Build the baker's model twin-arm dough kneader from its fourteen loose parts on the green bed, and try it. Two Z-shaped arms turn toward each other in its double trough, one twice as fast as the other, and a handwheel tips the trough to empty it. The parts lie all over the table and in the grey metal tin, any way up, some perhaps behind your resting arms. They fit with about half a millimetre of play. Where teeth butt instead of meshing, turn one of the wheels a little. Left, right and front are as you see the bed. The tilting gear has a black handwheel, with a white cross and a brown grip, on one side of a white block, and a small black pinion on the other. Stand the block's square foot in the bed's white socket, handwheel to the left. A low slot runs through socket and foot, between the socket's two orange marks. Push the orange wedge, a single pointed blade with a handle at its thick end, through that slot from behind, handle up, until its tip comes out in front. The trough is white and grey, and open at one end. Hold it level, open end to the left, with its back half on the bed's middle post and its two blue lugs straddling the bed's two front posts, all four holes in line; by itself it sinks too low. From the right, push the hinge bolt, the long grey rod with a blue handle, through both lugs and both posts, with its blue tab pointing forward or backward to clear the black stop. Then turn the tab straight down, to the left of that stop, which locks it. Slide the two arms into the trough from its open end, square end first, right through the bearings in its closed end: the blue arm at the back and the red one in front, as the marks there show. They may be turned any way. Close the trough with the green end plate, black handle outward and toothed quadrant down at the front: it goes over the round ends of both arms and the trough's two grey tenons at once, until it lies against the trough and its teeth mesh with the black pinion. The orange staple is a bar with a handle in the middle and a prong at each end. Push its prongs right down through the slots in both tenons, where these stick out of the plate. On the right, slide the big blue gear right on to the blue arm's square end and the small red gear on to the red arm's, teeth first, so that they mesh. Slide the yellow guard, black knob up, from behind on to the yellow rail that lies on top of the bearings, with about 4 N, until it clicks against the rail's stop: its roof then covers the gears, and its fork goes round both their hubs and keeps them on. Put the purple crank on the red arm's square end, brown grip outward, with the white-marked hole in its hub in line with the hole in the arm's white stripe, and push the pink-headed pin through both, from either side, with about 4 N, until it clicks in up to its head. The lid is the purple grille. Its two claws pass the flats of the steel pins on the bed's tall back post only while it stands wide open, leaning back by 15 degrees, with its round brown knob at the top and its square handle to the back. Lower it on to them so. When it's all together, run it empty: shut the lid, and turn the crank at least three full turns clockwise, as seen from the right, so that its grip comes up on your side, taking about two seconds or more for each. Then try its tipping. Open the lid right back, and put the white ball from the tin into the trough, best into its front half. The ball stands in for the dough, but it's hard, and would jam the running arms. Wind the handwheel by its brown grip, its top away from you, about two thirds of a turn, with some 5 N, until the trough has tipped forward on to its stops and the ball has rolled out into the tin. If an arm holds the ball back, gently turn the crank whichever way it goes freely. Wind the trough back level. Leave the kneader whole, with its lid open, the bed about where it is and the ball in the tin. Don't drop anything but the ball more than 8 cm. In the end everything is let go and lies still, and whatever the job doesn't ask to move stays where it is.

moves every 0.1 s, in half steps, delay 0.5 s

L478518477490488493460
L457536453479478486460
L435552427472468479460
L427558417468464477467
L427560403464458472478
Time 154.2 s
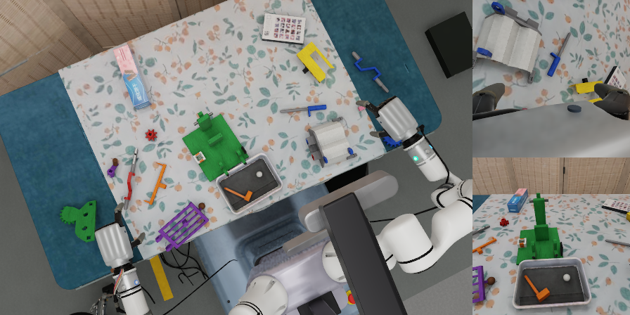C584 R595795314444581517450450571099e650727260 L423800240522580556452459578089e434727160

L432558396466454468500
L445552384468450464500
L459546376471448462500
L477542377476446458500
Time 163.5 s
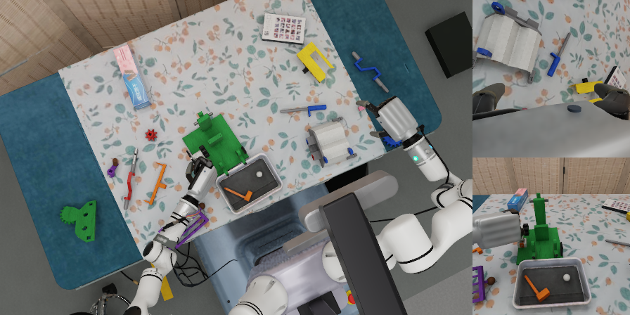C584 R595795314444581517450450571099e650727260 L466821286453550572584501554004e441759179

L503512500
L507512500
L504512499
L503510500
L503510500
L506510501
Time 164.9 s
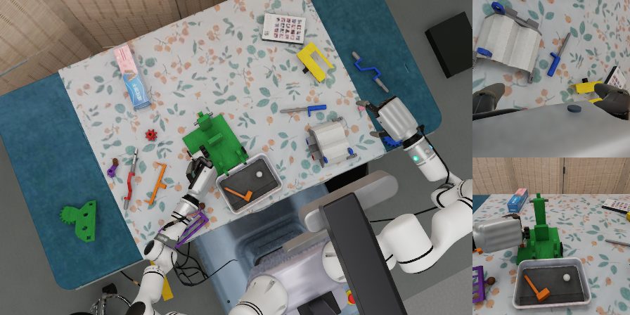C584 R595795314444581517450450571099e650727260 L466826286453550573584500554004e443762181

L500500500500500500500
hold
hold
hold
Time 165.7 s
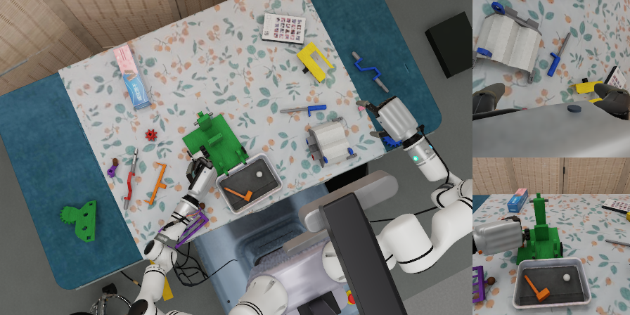C584 R595795314444581517450450571099e650727260 L466827286453549573584499554004e444763182

L499500498
L499500498
L500500500
L500500497503498500500
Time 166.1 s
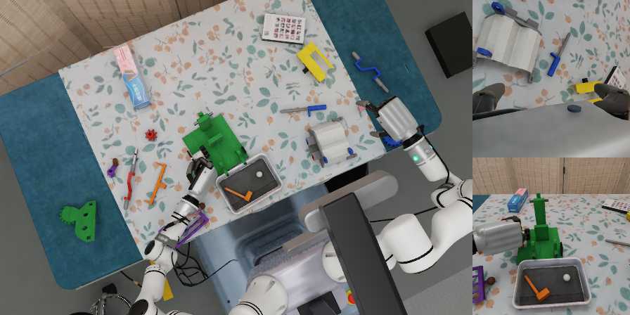C584 R595795314444581517450450571099e650727260 L466827286453549573584500554004e444763182

L502502496
L500504497
L498502501496500498500
L500502503496500501500
L501502502495500506500
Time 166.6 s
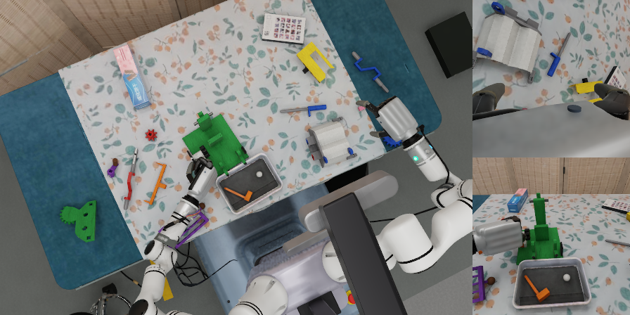C584 R595795314444581517450450571099e650727260 L466827286453548574584500554004e444763182

L502504499500500507500
L500506497504500505500
L499506498506498498500
L497504500505498494500
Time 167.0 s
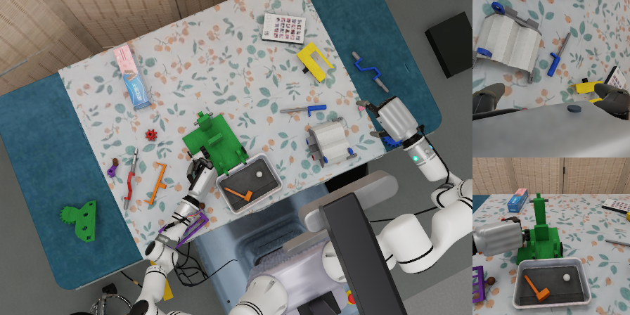C584 R595795314444581517450450571099e650727260 L466828286452550573584500555004e445764181

L497504500501500494500
L498502501495500496500
L501502502494500502500
L501504502495500506500
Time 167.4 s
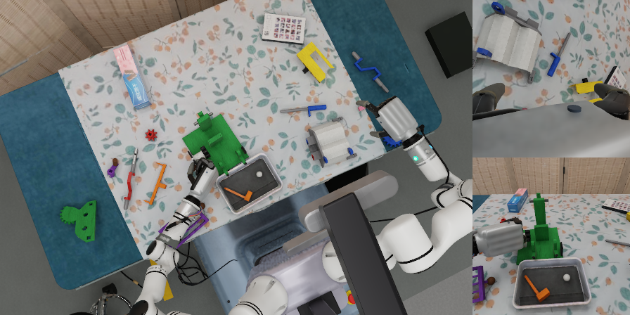C584 R595795314444581517450450571099e650727260 L466829286452548573584501555004e445764181

L500506500500500507500
L500500500500500500500
L500500500500500500500
hold
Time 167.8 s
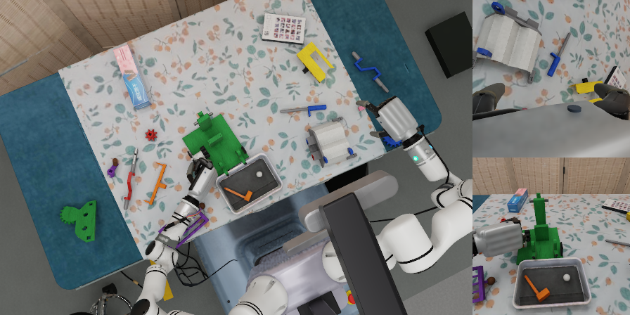C584 R595795314444581517450450571099e650727260 L466829286453550573584500555004e445764182

hold
hold
hold
L500500500500500500522
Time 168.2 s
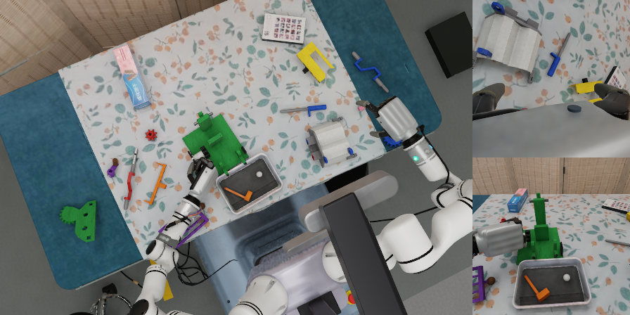C584 R595795314444581517450450571099e650727260 L466829286452549573584501554004e445764182

L500500500500500500522
L500500500500500500513
hold
hold
hold
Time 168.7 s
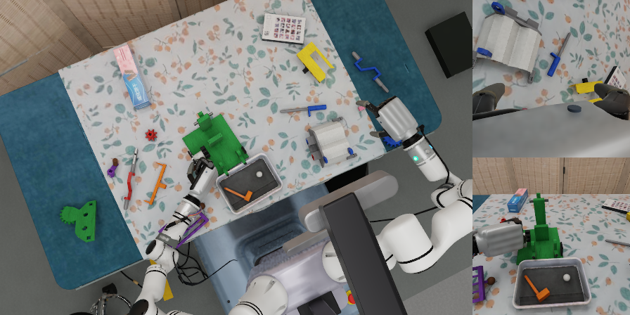C584 R595795314444581517450450571099e650727260 L466829286452549573584502554006e445764182

hold
hold
hold
hold
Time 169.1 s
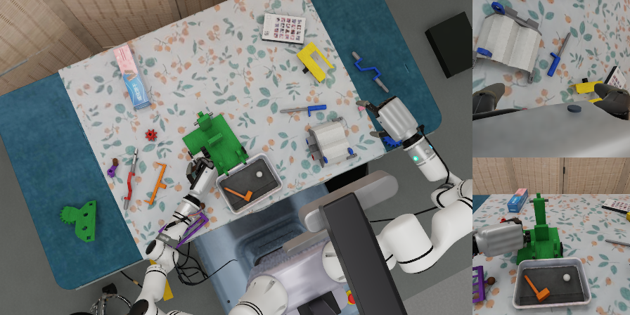C584 R595795314444581517450450571099e650727260 L466829286452549573584502554016e444763181

hold
L509492488
L516484475
L519480466
L516482465
L533484460489494488531
L545486456479488478531
L552492456472484469517
L549500458468480464505
L550506467463478458500
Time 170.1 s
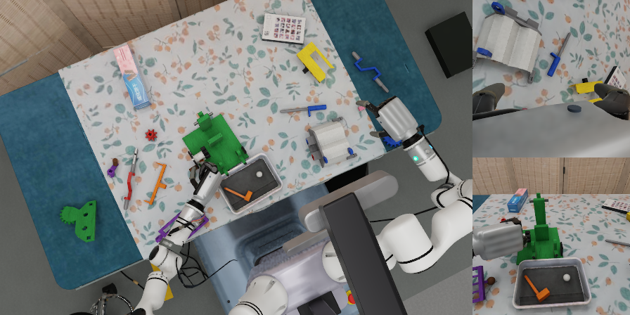C584 R595795314444581517450450571099e650727260 L470824281452548573584501554016e443762175

L553510470459476453500
L554510475458476451500
L555512473457476450500
L554512475458476451500
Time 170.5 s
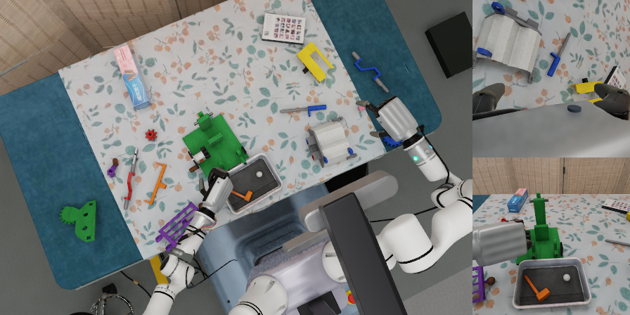C584 R595795314444581517450450571099e650727260 L482823272460573555576494564044e444760167

L555512473457476453500
L552520476462478456500
L550526477465480461500
L543540477469482466500
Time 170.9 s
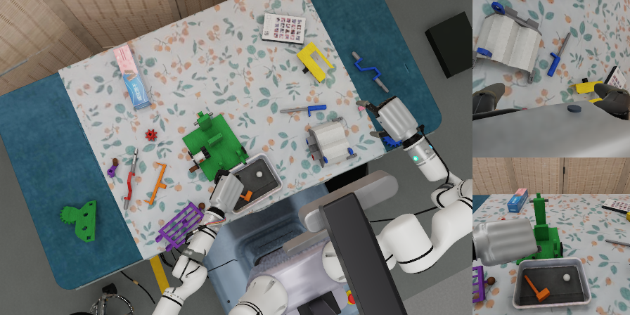C584 R595795314444581517450450571099e650727260 L492824267480594528563490577044e447763164

L541546481474486469500
L523532488485492484500
L510508497496498495500
hold
